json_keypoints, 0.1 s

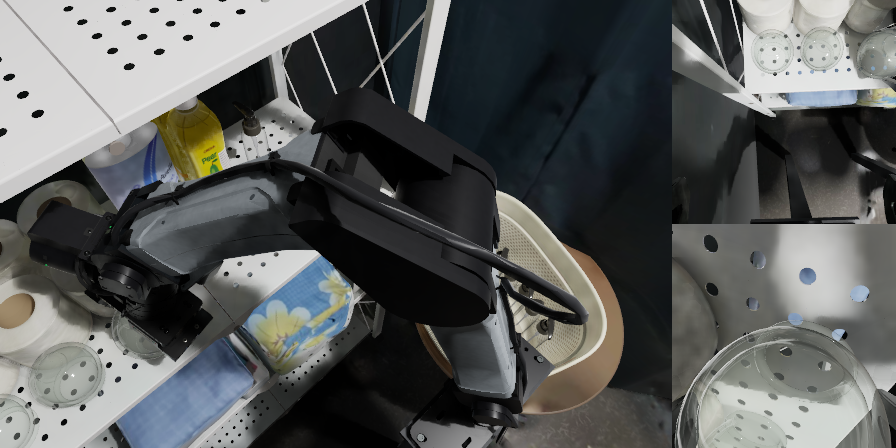R 349 54 46, 23 23 -94, -92 -26 -29, 88. L 194 247 309, 47 -2 -88, -1 -100 2, 98. Camera 38 2 599, 40 -35 -85, -66 -75 0
{"right": {"points": [321.4, 26.4, 159.7, 398.6, 68.5, 61.9, 299.4, 40.2, 30.8]}, "left": {"points": [138.0, 249.3, 415.4, 193.8, 188.3, 310.2, 194.5, 306.4, 308.5]}}

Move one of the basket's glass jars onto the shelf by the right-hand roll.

{"right": {"points": [321.7, 25.5, 160.3, 403.7, 69.0, 64.0, 295.0, 37.9, 29.9]}, "left": {"points": [138.0, 249.3, 415.4, 193.8, 188.3, 310.3, 194.5, 306.4, 308.5]}}
